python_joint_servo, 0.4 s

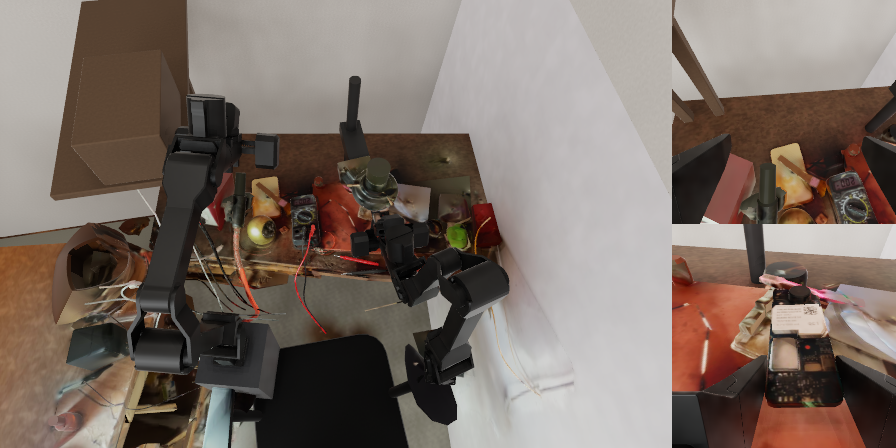R joints 28 100 16 59 13 5, 338 -93 41, 88 22 -42, 25 -97 1, 41. L joints -1 71 75 -44 0 0, 358 227 299, 78 -1 -63, -1 -100 0, 86. Camera -158 6 949, 47 2 -88, 8 -100 2
right.servo_j([0.486, 1.745, 0.274, 1.022, 0.223, 0.094])
right.gripper.move(0.041)
left.servo_j([-0.009, 1.232, 1.314, -0.762, 0.002, 0.008])
left.gripper.move(0.086)

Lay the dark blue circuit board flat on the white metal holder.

right.servo_j([0.483, 1.798, 0.293, 1.058, 0.220, 0.093])
right.gripper.move(0.058)
